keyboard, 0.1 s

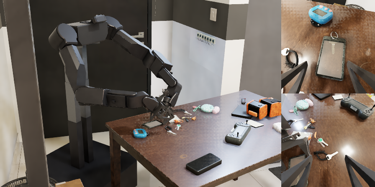R 137 699 1588, 72 64 27, 36 -1 -93, 74. L 96 780 1697, -48 70 -53, -74 1 68, 92. Camera 802, 0 34 94, 100 0 0

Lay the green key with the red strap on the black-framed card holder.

L> f2
